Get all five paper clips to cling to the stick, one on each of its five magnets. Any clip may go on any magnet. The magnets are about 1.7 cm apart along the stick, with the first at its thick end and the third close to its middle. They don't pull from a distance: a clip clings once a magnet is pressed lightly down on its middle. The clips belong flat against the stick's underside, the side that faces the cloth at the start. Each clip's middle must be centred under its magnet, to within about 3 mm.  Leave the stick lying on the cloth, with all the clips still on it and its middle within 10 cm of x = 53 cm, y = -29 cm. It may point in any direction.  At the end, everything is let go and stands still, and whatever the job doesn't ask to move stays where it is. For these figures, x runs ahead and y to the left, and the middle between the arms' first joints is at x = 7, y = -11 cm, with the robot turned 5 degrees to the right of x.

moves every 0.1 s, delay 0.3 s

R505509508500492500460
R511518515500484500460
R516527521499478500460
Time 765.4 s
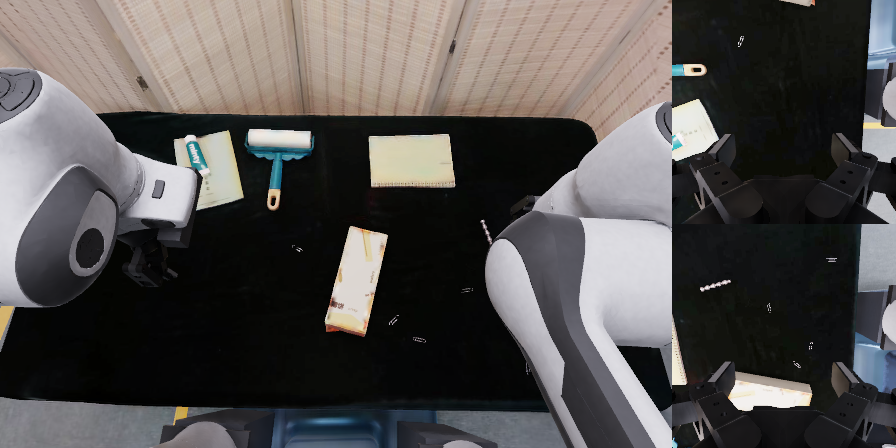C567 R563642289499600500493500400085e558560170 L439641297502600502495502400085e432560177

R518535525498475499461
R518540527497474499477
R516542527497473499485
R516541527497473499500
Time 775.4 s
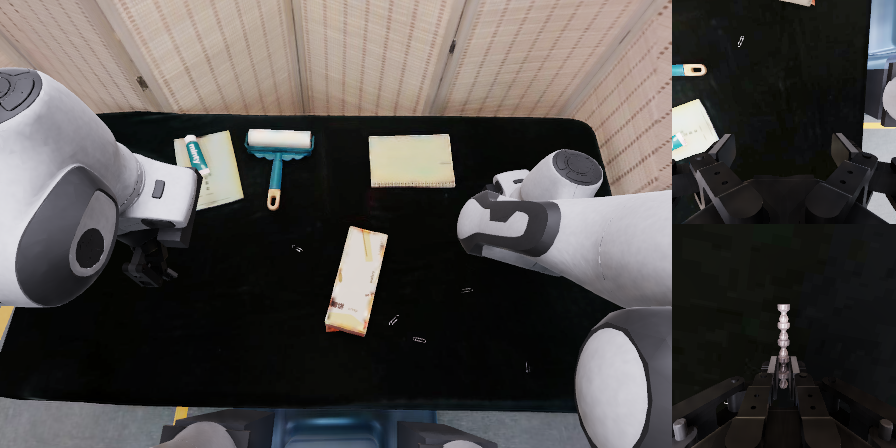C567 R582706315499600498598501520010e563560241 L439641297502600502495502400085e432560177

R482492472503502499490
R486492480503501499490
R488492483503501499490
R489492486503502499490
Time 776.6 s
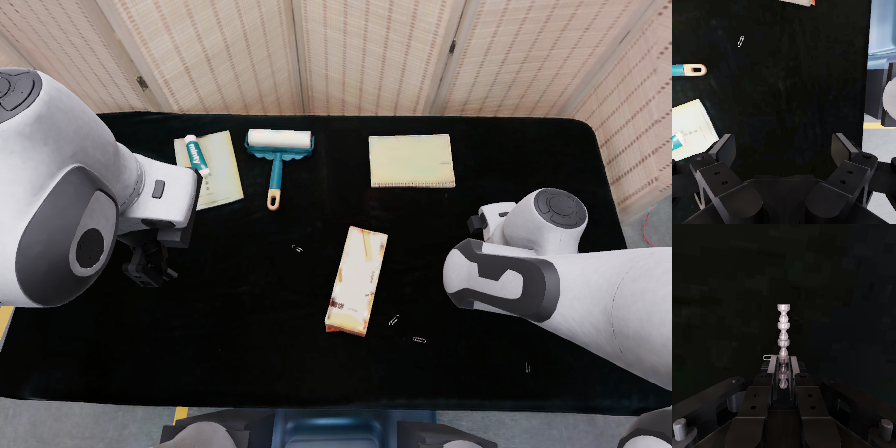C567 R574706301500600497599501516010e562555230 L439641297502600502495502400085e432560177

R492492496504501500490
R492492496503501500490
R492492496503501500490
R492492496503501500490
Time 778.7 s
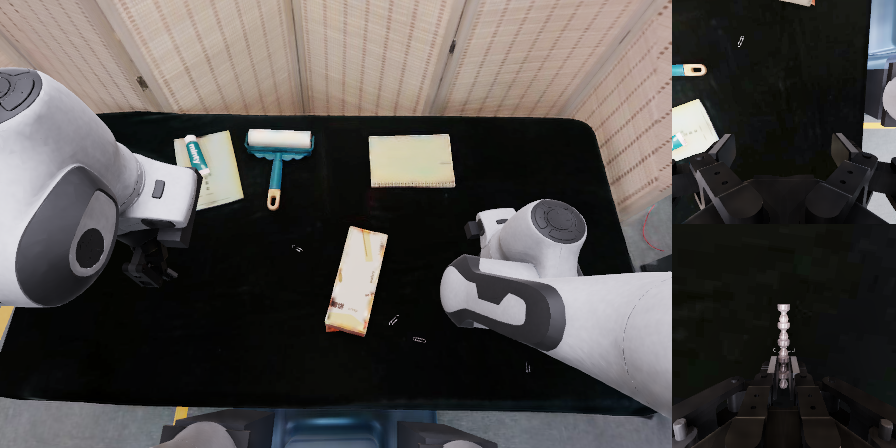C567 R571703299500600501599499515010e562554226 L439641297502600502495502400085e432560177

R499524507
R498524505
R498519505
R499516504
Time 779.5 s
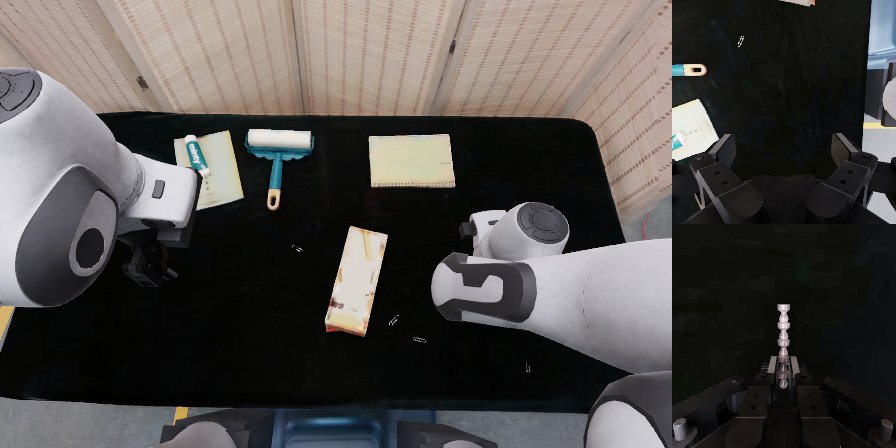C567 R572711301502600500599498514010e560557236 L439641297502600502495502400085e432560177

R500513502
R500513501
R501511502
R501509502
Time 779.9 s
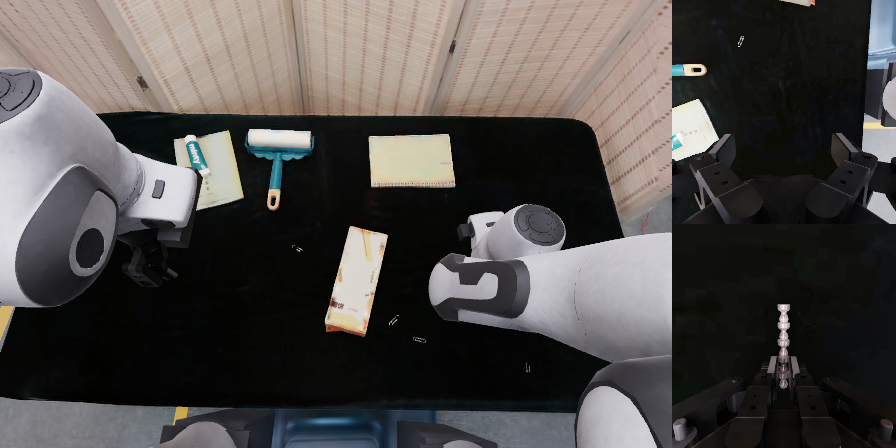C567 R571713301501600500599498514010e560558238 L439641297502600502495502400085e432560177

R502507502
R502506503
R502506503
R502506503
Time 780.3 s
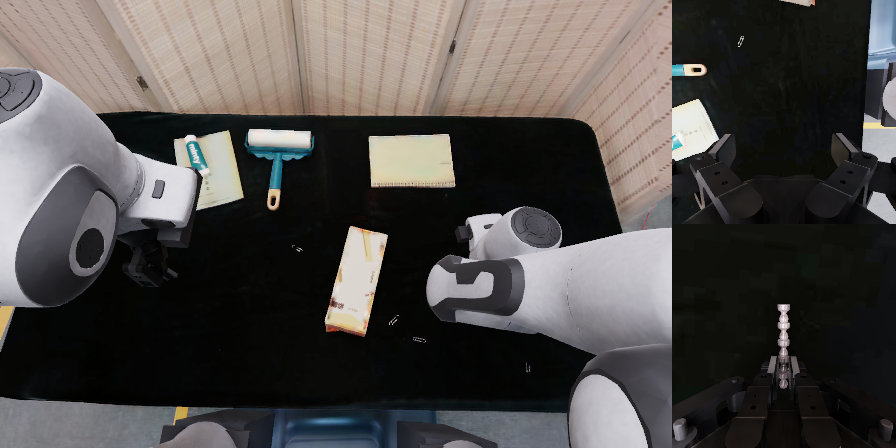C567 R571714301502600500599498514010e560559239 L439641297502600502495502400085e432560177

R502505502
R501504501
R500501501
R500500500
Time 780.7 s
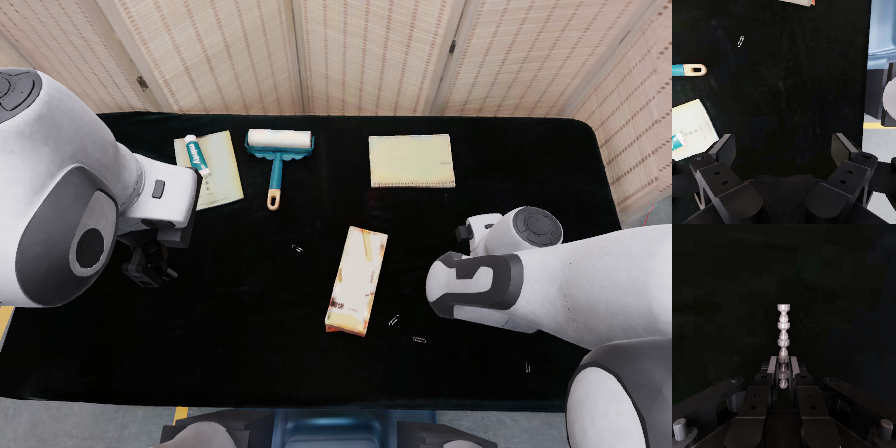C567 R571715301500600500599499515010e560559240 L439641297502600502495502400085e432560177

hold
hold
hold
hold
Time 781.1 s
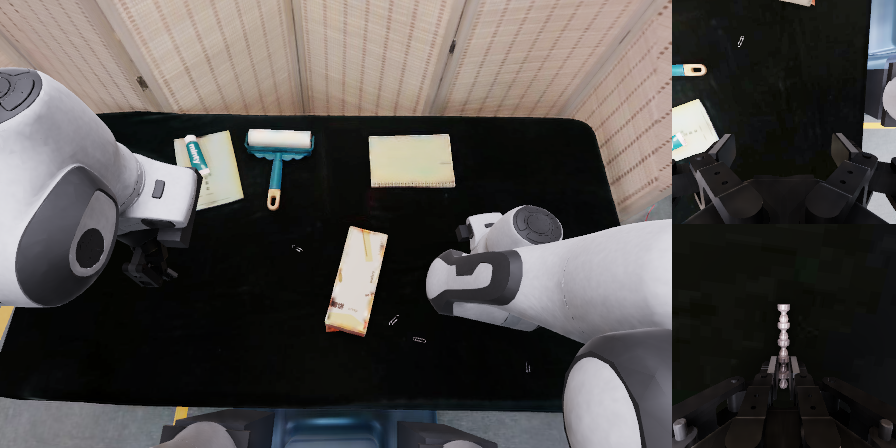C567 R571716302500600500599500515010e560559240 L439641297502600502495502400085e432560177

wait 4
R500488499
R500477499
R489468493500497500490
R478459488500494500490
R465460482500493501490
R456463475501493501490
R461470474501495501490
R460477472501495500490
R460481471501494500490
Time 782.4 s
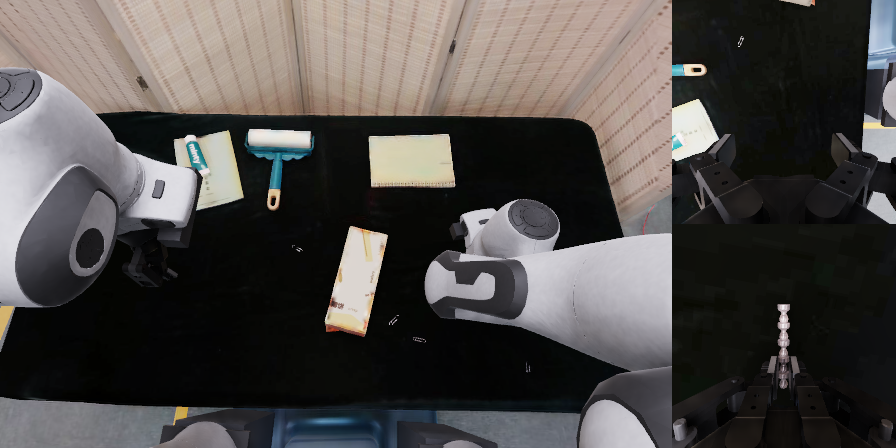C567 R565710300500600499597500522010e559557234 L439641297502600502495502400085e432560177

R466483475501495499490
R464485475501495499490
R461486474502494499490
R467486477502495500490
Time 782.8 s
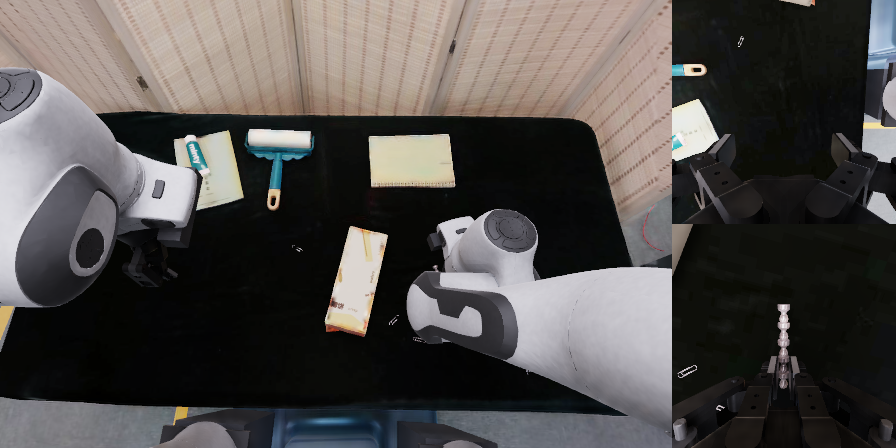C567 R554707294499600499596501529010e558554227 L439641297502600502495502400085e432560177

R467488478502495500490
R471488480503496500490
R472489482503497500490
R475489483503498500490
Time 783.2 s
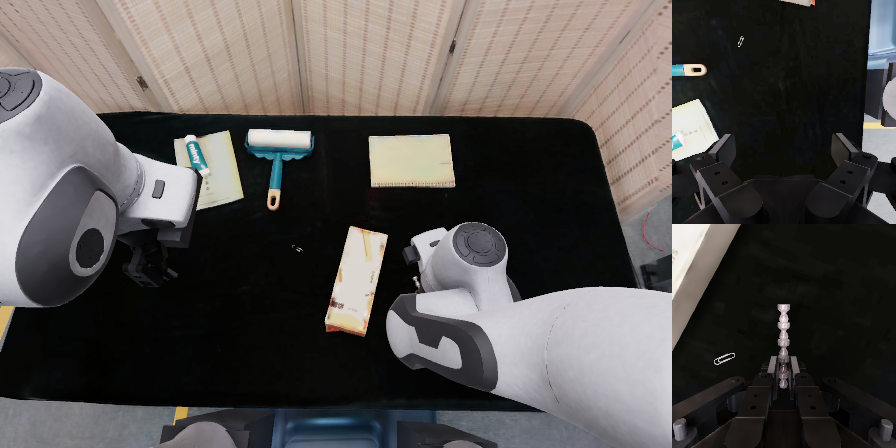C567 R544708288500600497593501535010e556554224 L439641297502600502495502400085e432560177

R479490485503498500490
R482490488503498500490
R486490489503498500490
R487490490503499501490
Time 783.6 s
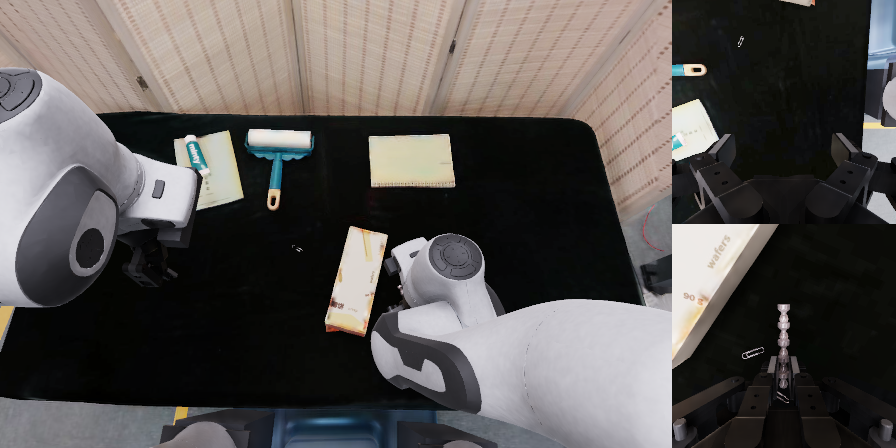C567 R537708284500600497592501540010e554553223 L439641297502600502495502400085e432560177

R488491491503499501490
R490491492
R490492492502499500490
R490493492502498500490
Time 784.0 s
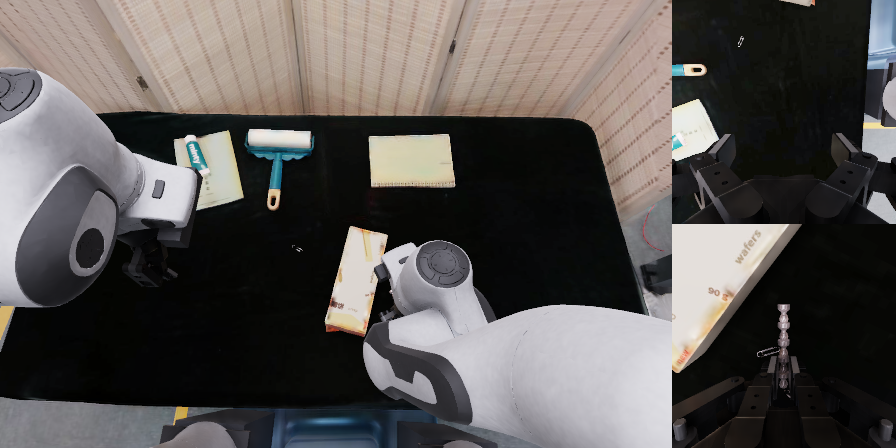C567 R534709283500600498590501543010e553553223 L439641297502600502495502400085e432560177

R492492493
R494492494
R496492495
R497492496
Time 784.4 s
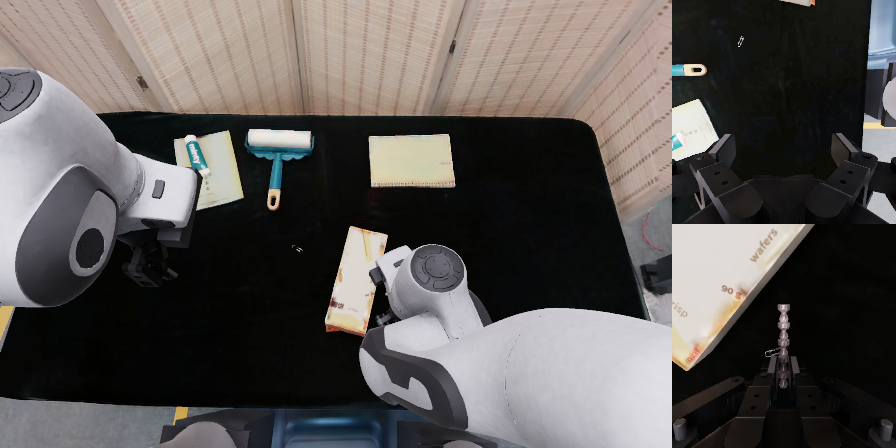C567 R532709282500600498589501545010e553553223 L439641297502600502495502400085e432560177

R497492496
R497492496
R499492497
R500493498
R502495499
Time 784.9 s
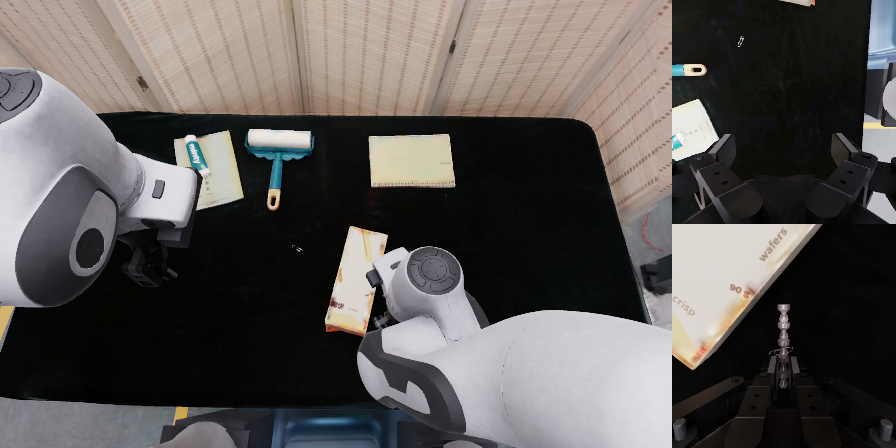C567 R531709281500600498589500546010e553553222 L439641297502600502495502400085e432560177

R503497500
R503500500
hold
R500502500
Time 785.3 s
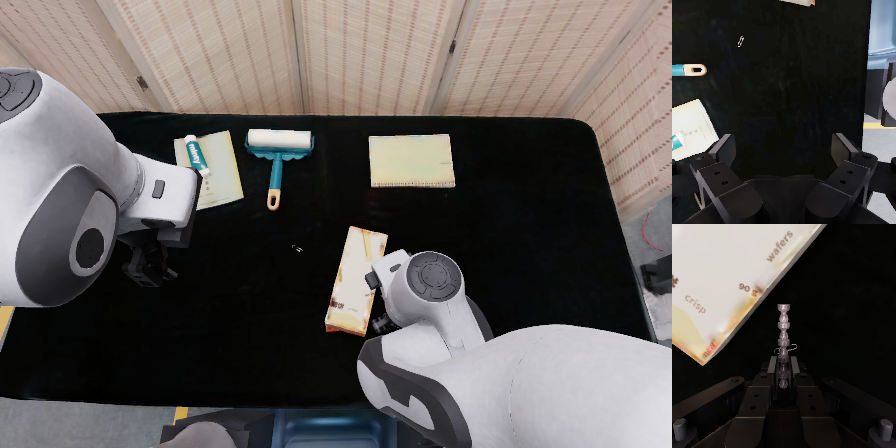C567 R530707280500600500589500545010e554553219 L439641297502600502495502400085e432560177

R499502500
R499502500
R499502500
R499502501
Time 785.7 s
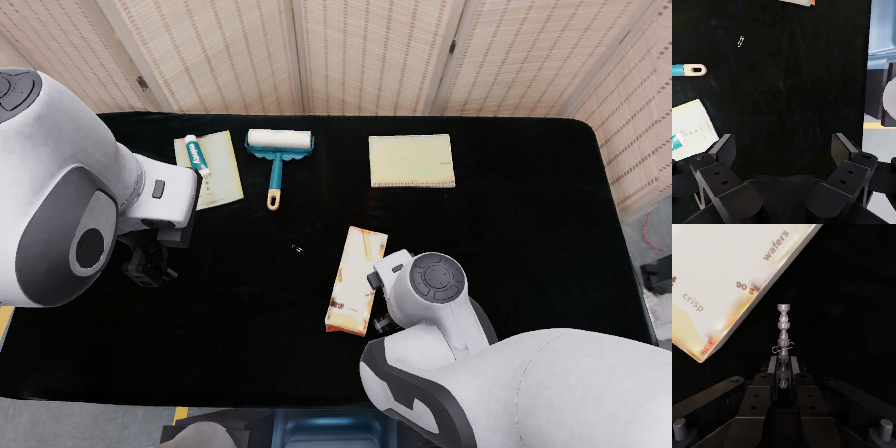C567 R531706280500600500589500545010e554553218 L439641297502600502495502400085e432560177

R499502501
R499501502
R499501502
R498507504
R498513506
R498514506
R498518505
R498520505
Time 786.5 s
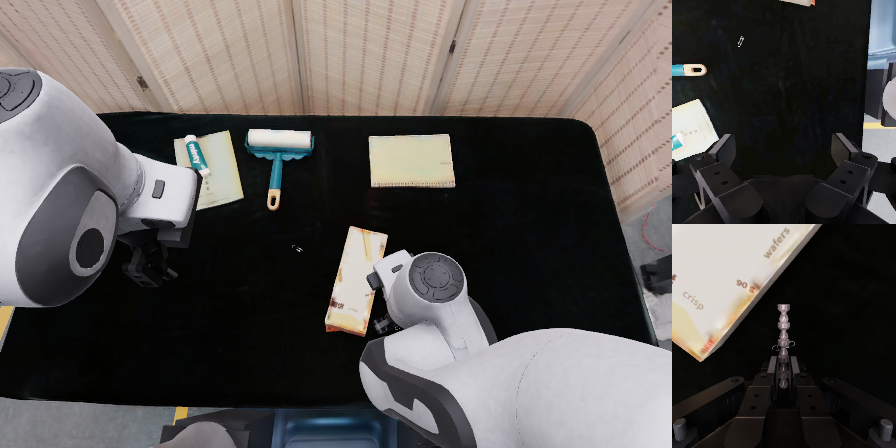C567 R531707280500600500589500545010e554553219 L439641297502600502495502400085e432560177

R499517505
R499517504
R499516504
R499513505
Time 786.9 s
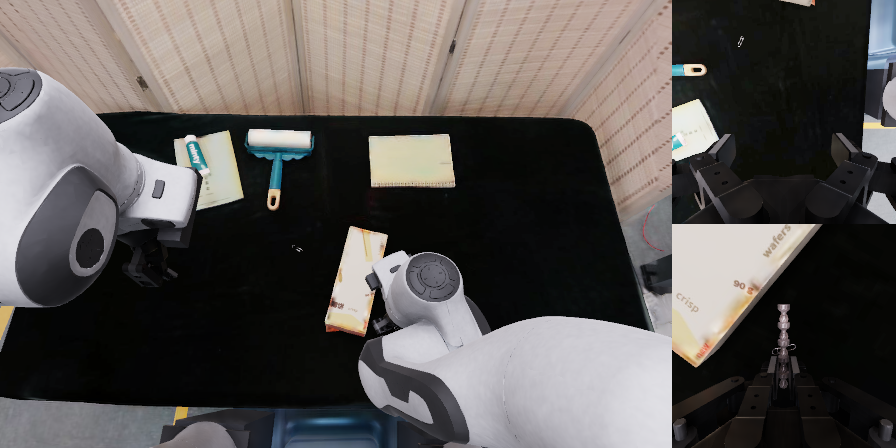C567 R531710280501600499589500545010e553553223 L439641297502600502495502400085e432560177

R500513504
R500512504
R500512503
R501513503
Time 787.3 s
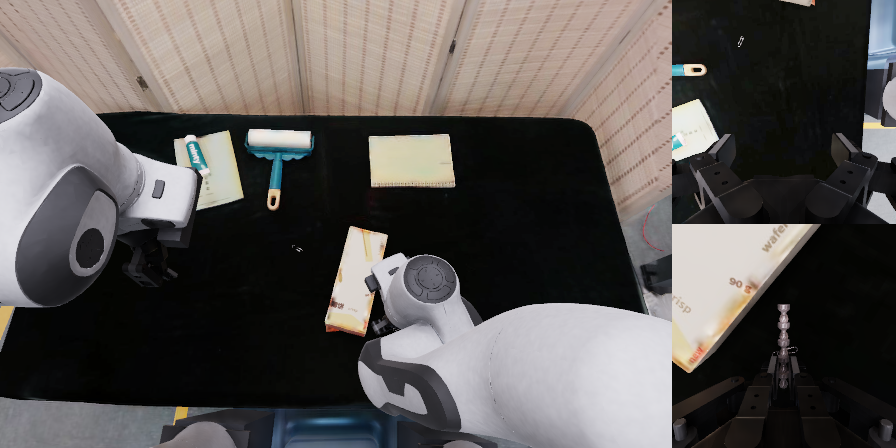C567 R531712280501600499589500545010e551554226 L439641297502600502495502400085e432560177

R501511503
R501509504
R501507504
R501506505
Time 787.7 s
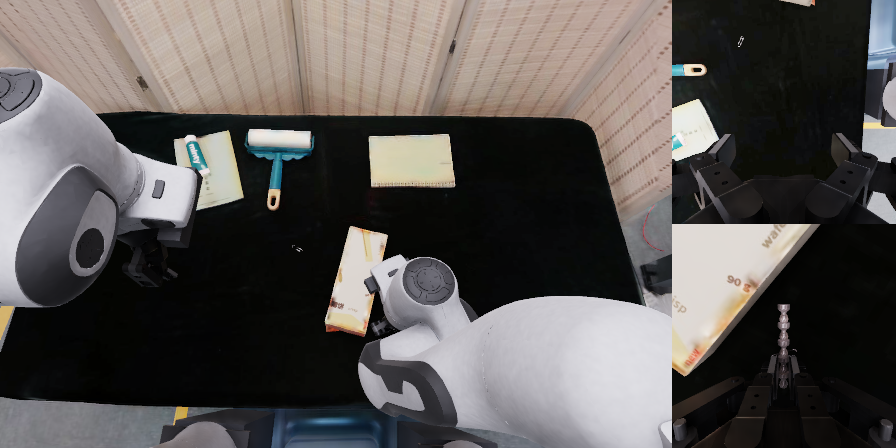C567 R531714280501600499589500545010e550555228 L439641297502600502495502400085e432560177

R501506505
R501506505
R501506504
R501505503
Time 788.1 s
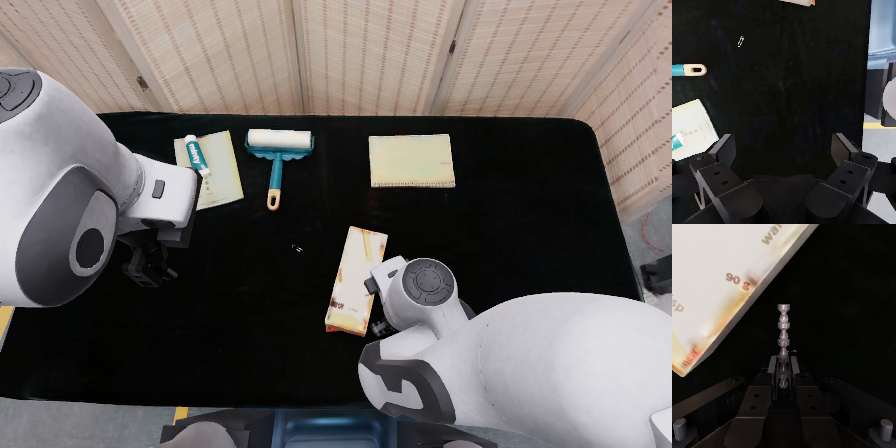C567 R531714280501600499589500545010e550555230 L439641297502600502495502400085e432560177

R501503502
hold
hold
hold
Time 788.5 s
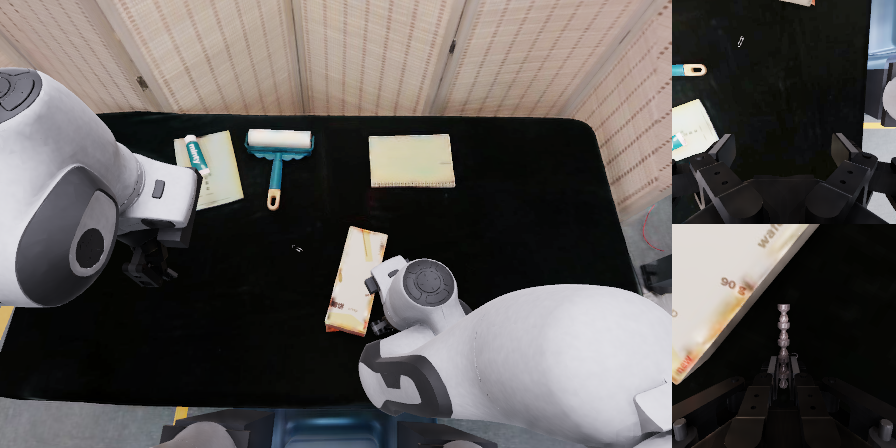C567 R530716281500600500589500545010e550556231 L439641297502600502495502400085e432560177

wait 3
R501489500
R501477500
R501462499
R500448498
R494437501501506501490
R489431502502513501490
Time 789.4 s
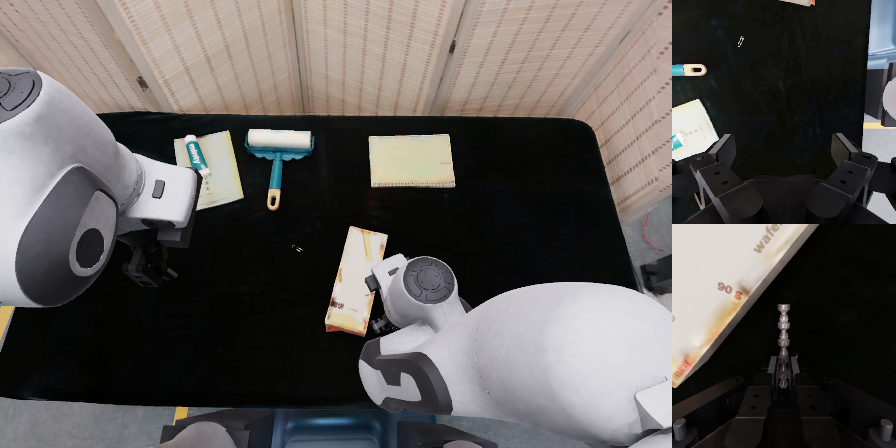C567 R531715281501600499590500545010e551555229 L439641297502600502495502400085e432560177

R477442507503517502490
R466456510502517502490
R460470513501516502490
R456482515499516501490
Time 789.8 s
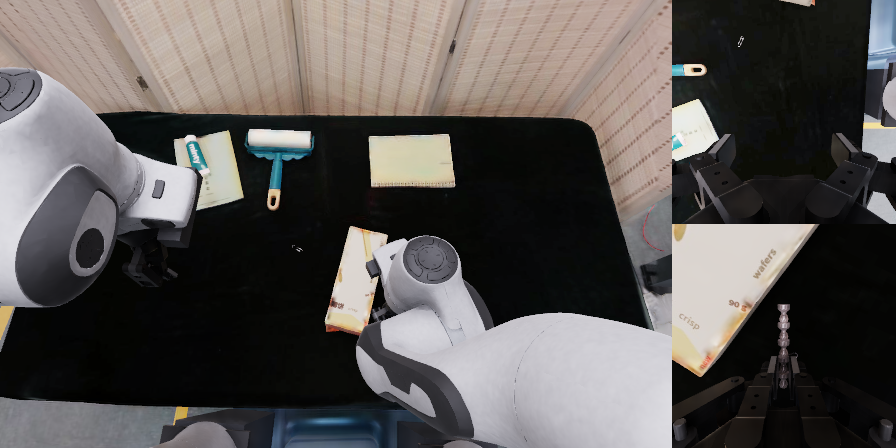C567 R529701285502600499593499536010e554553218 L439641297502600502495502400085e432560177

R453489517499516501490
R452495518498516501490
R451500519497515501490
R451503520497515501490
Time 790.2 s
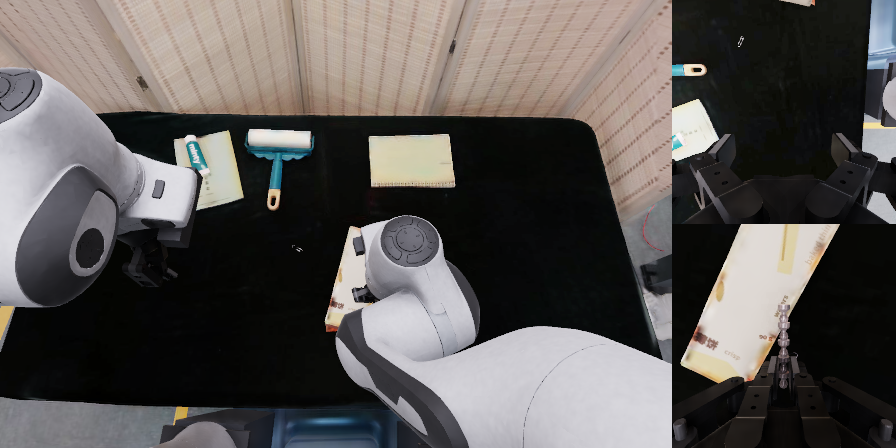C567 R519694291501600503598499520010e554552214 L439641297502600502495502400085e432560177

R452503521497515500490
R452503522497514500490
R451502521497514500490
R451501521498514500490
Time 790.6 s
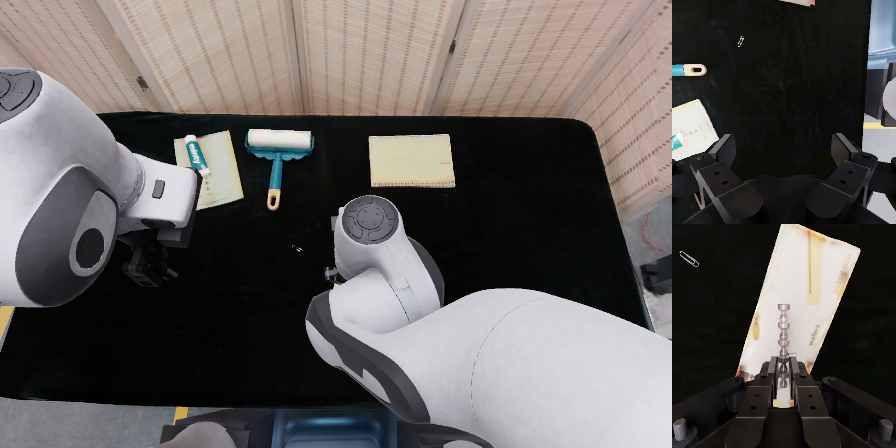C567 R506695299500600502600500504010e549554223 L439641297502600502495502400085e432560177

R451502521498514499490
R451503520498514499490
R451503520498514499490
R454505519498514499490
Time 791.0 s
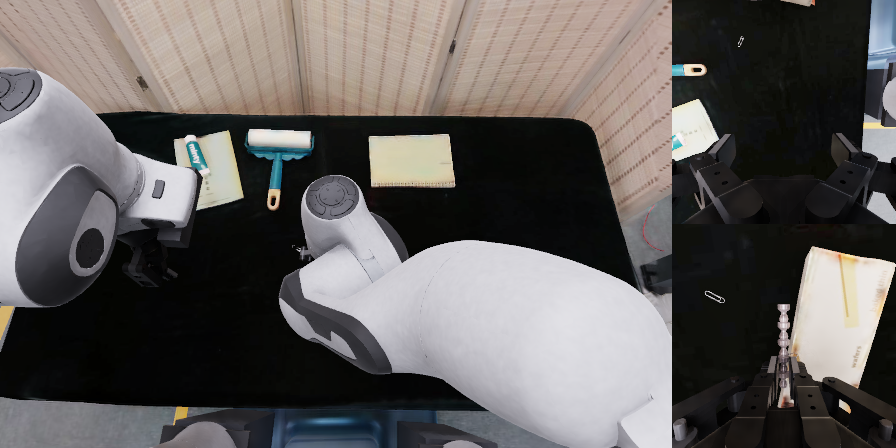C567 R494698307499600501599501488010e544558234 L439641297502600502495502400085e432560177

R459505516499513499490
R466503513499511499490
R472501510499510499490
R480495506500506499490
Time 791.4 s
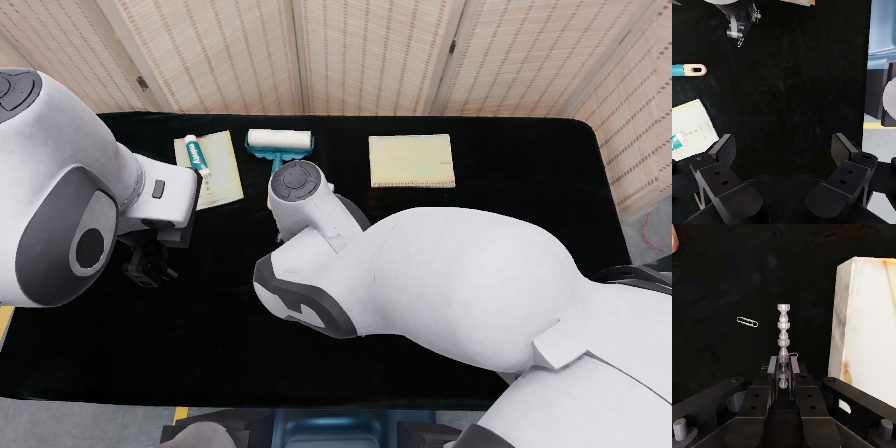C567 R482702314499600500596501473010e538563243 L439641297502600502495502400085e432560177

R484494504500507499490
R486493501500507499490
R486493500500507499490
R486494499500507499490
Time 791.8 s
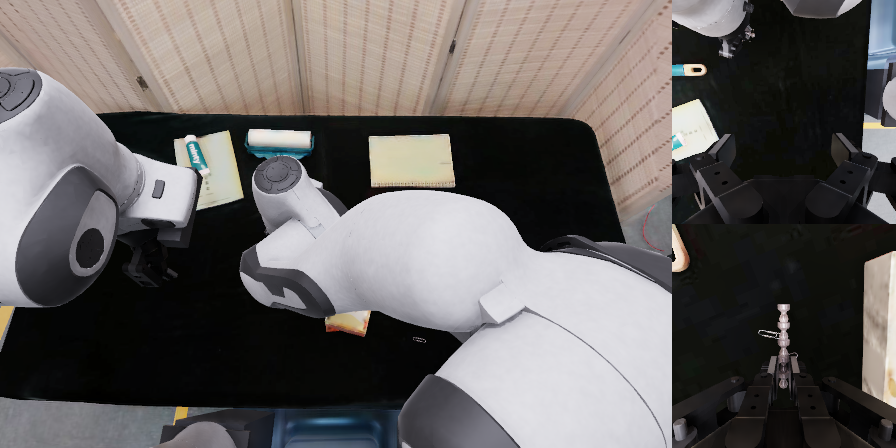C567 R477706317499600500593501464010e535568249 L439641297502600502495502400085e432560177

R485494499500507499490
R486493499500505499490
R487493498500506499490
R489493498501507499490
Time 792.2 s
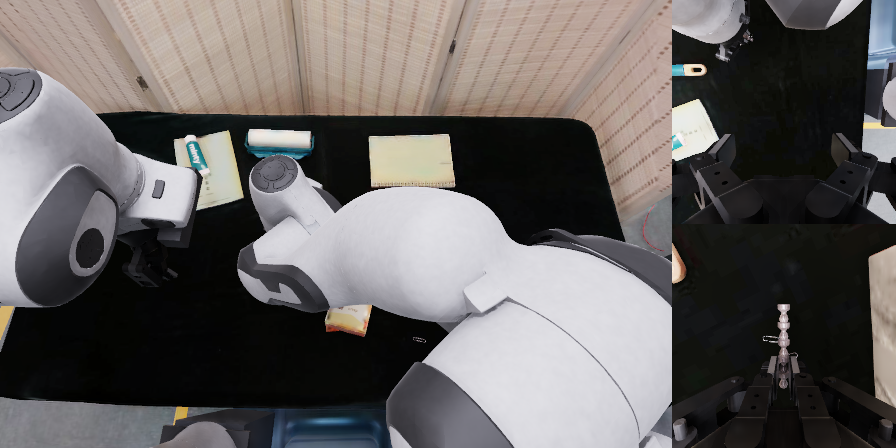C567 R476708318499600499590501456010e533570251 L439641297502600502495502400085e432560177

R490490497501505499490
R490488497
R490486497
R490485498
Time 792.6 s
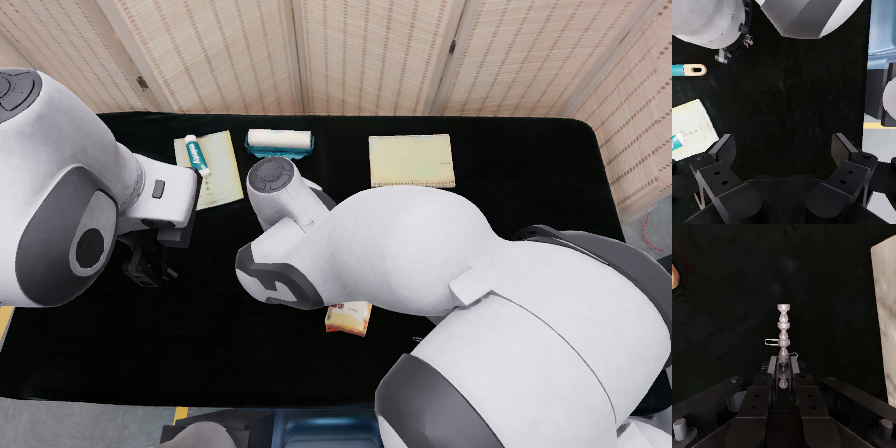C567 R475710318500600499587500450010e532571252 L439641297502600502495502400085e432560177

R490485498
R490485497
R492486496
R496488496
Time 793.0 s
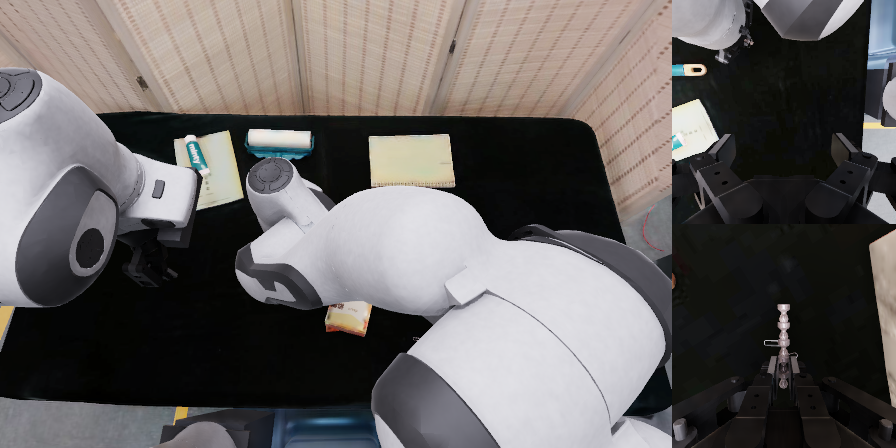C567 R474710319500600499586500450010e531571252 L439641297502600502495502400085e432560177

R501490496
R504492497
R505494498
R504497497
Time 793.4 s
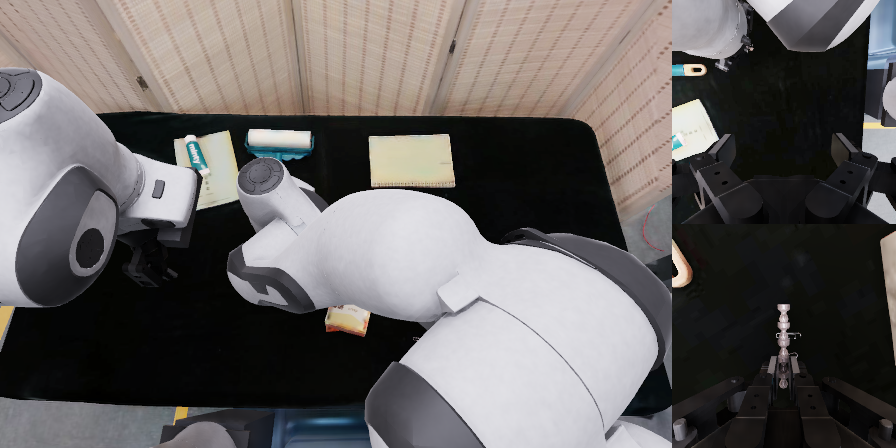C567 R471708318500600500587500450010e530571251 L439641297502600502495502400085e432560177

R503500496
R502502495
R501502496
R500501498
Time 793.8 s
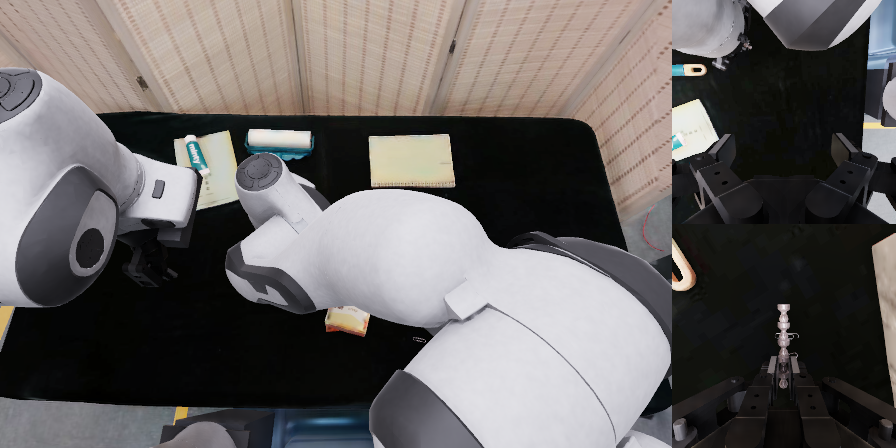C567 R472706319501600500587500450010e531570250 L439641297502600502495502400085e432560177

hold
R498499501
R498499501
R498500501
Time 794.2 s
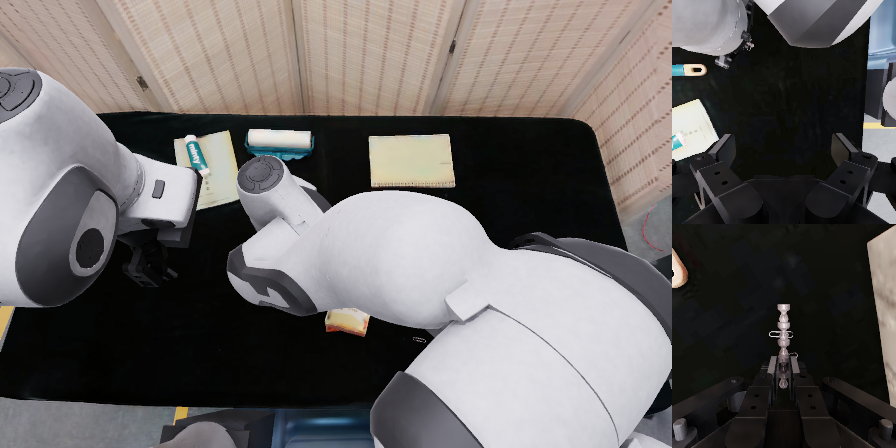C567 R473707318501600500587499450010e531570250 L439641297502600502495502400085e432560177

R498500500
hold
hold
hold
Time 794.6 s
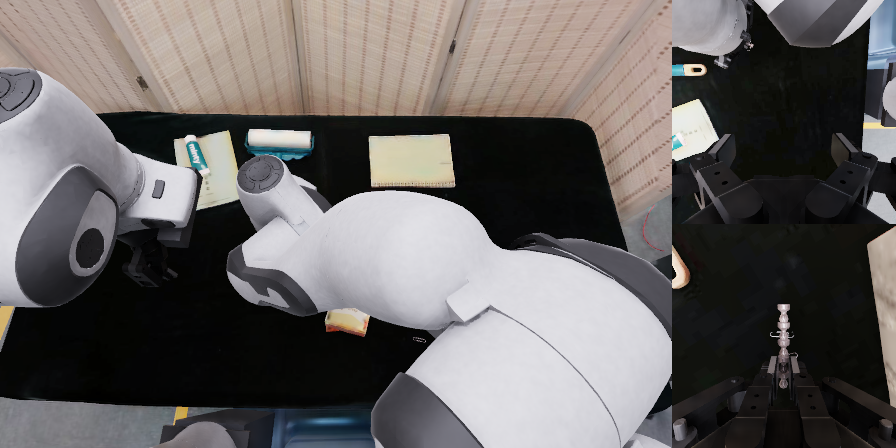C567 R473707318501600500586499450010e531570249 L439641297502600502495502400085e432560177

R498507501
R496513503
R496513503
R496517504
R496520504
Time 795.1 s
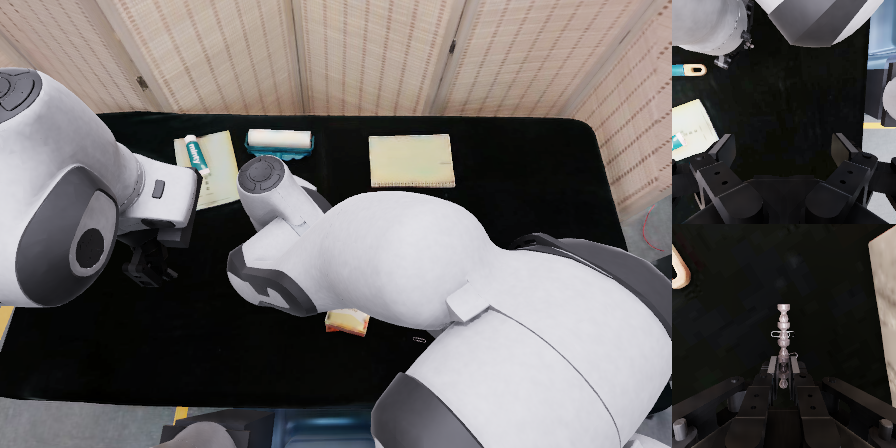C567 R473707318500600500586500450010e531570250 L439641297502600502495502400085e432560177

R496520504
R496521504
R497520504
R497518505
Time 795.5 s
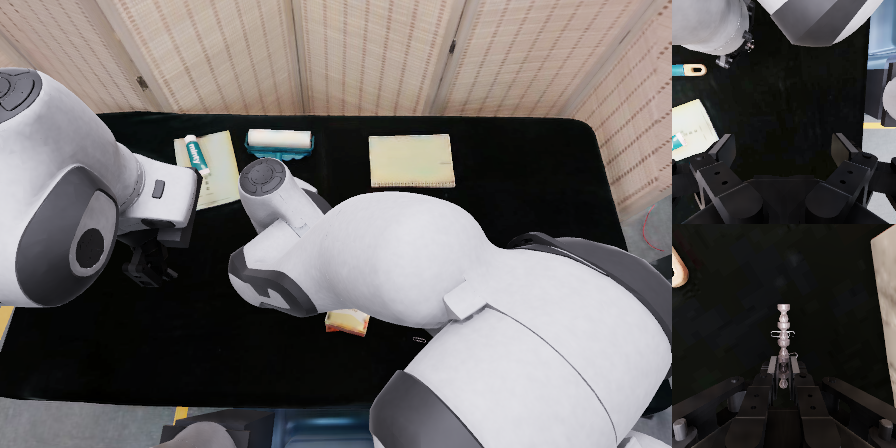C567 R472709318500600500586500450010e530570250 L439641297502600502495502400085e432560177

R497517505
R498517505
R498517504
R499518504
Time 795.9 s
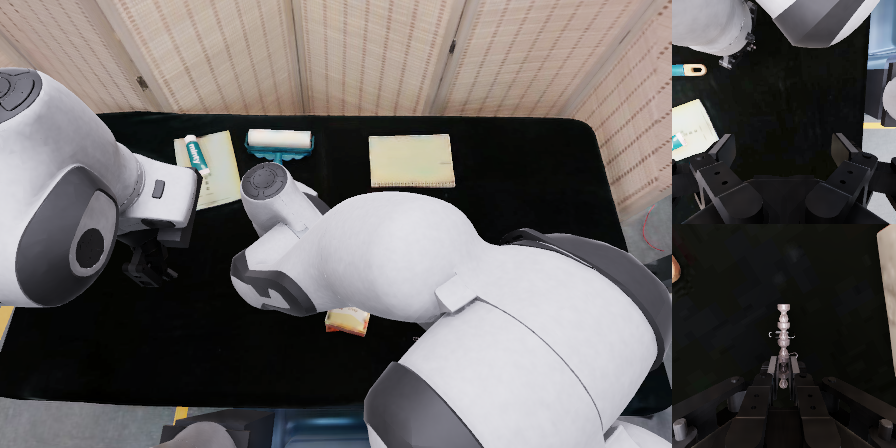C567 R472711317500600500586500450010e530571251 L439641297502600502495502400085e432560177

R499516504
R499514505
R499513505
R498511506
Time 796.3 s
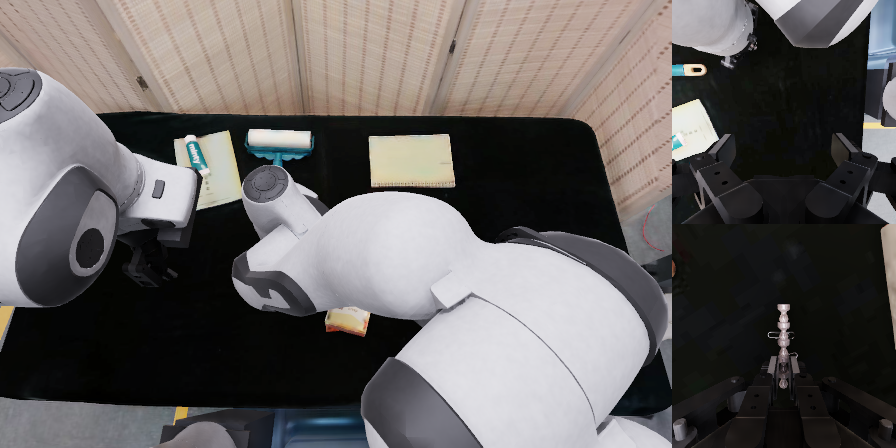C567 R472713317499600500586500450010e529572252 L439641297502600502495502400085e432560177

R498511506
R499511506
R499511506
R498508506
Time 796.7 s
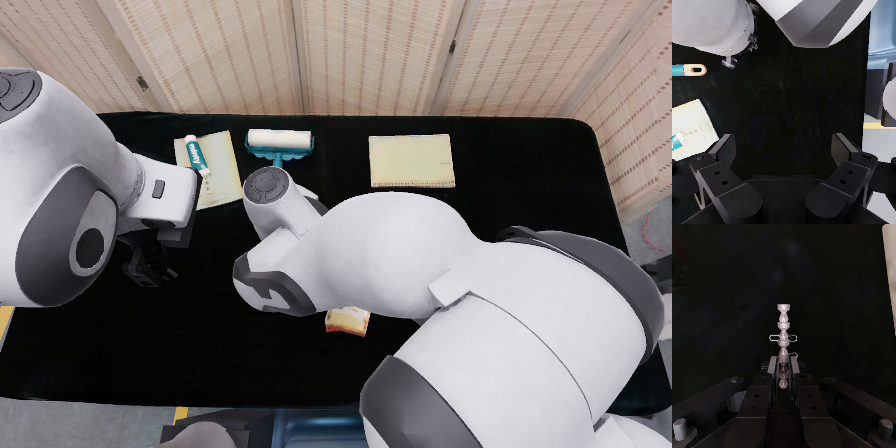C567 R472713317499600500586500450010e529573252 L439641297502600502495502400085e432560177

R498505507
R498502505
R500503502
R500502500
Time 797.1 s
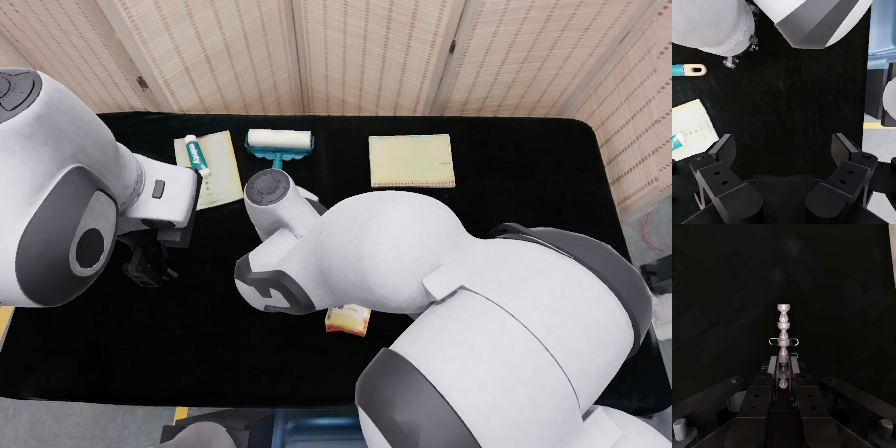C567 R472715317499600500587501450010e528574254 L439641297502600502495502400085e432560177

R501502498
R501502498
R501502498
R501502498
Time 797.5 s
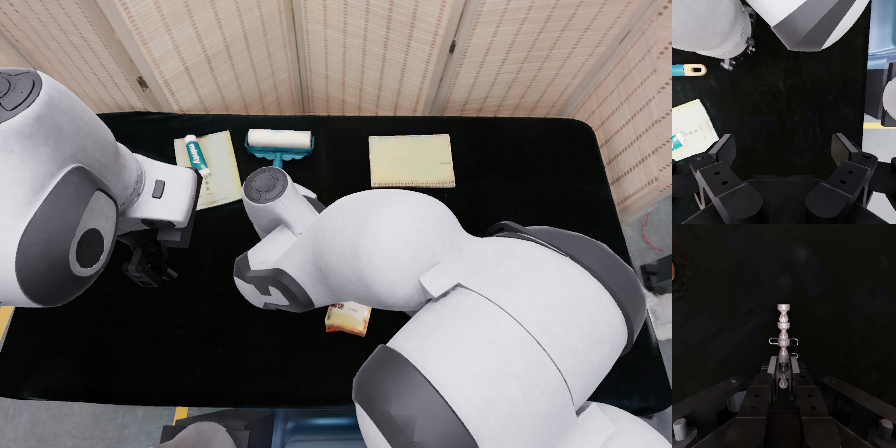C567 R472715319500600501587501450010e528574254 L439641297502600502495502400085e432560177

R501502498
R501502498
R501502498
R501502498
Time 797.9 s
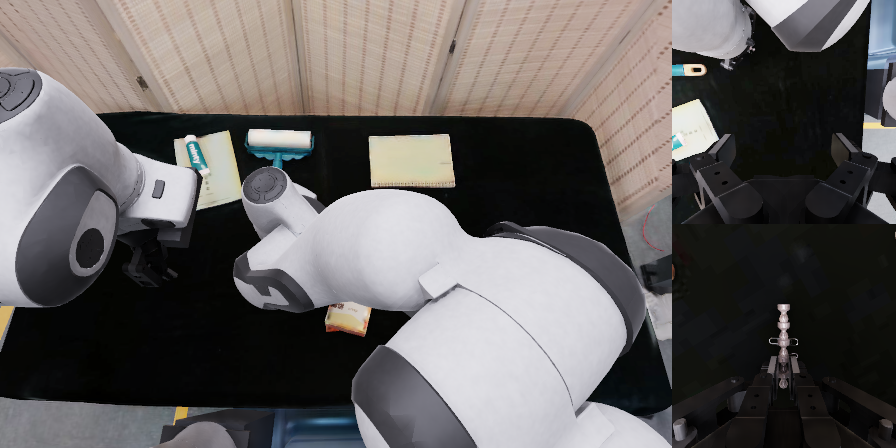C567 R472715319500600501587501450010e528574254 L439641297502600502495502400085e432560177

R501490498
R501478498
R501463498
R500449499
R508439495501506501490
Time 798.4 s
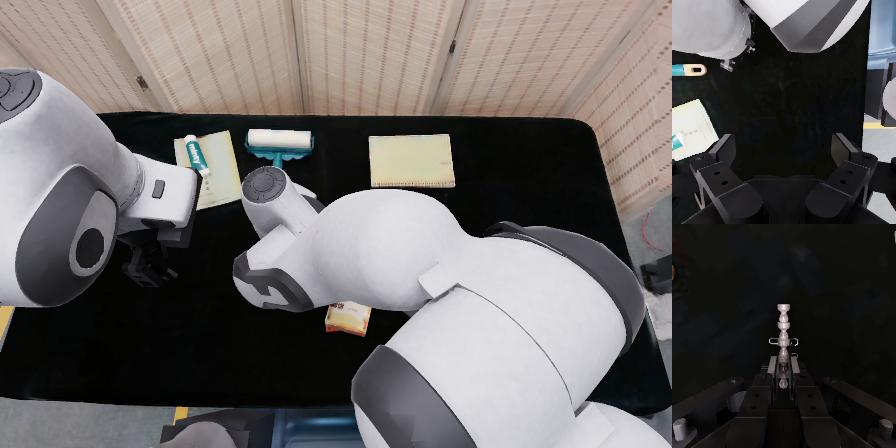C567 R472715318501600500587499450010e528574253 L439641297502600502495502400085e432560177

R516435489501513502490
R530444480501516503490
R542457472500516503490
R552468467500515503490
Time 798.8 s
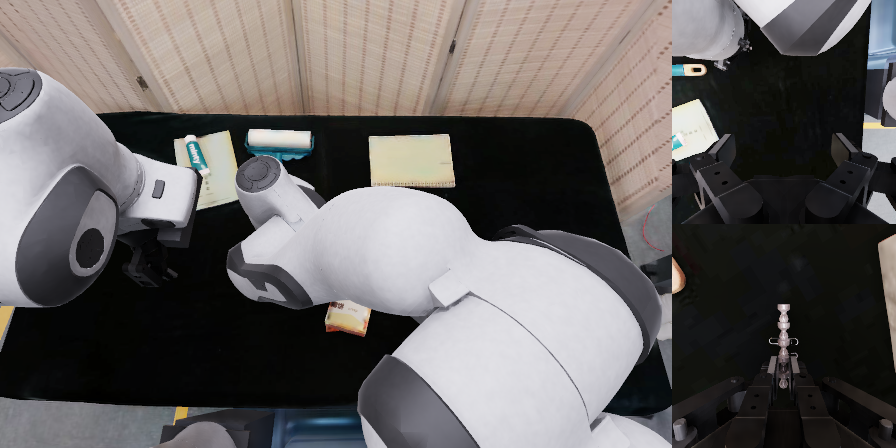C567 R472707320503600500584498446010e530571250 L439641297502600502495502400085e432560177

R542475472500511502490
R540478473501511503490
R539479474502512504490
R543480472503514504490
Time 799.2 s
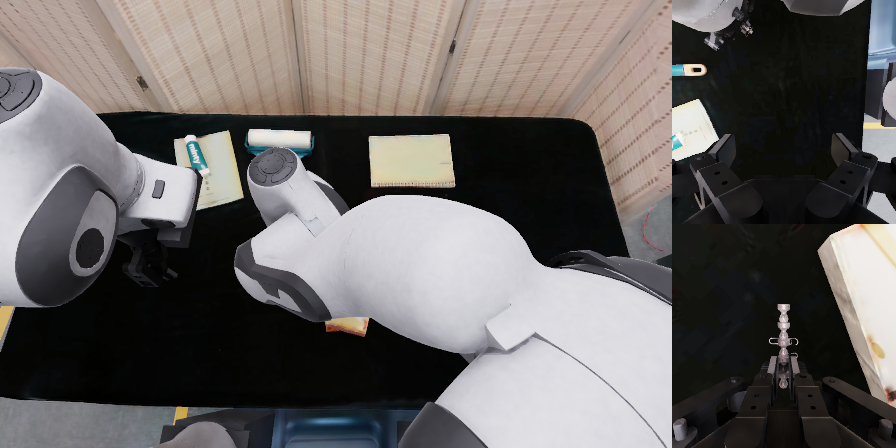C567 R483701315503600498576496435010e536564244 L439641297502600502495502400085e432560177

R535480477503511504490
R537480476503511504490
R538480475503512504490
R544481473503514504490
